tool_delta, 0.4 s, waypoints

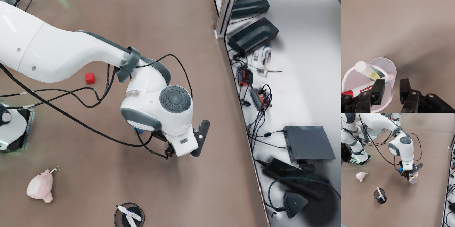R 17 774 264, 2 100 5, -35 5 -93, 24. Camera 863, 0 89 45, 100 0 0

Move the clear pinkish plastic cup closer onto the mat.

R497500497500500499476
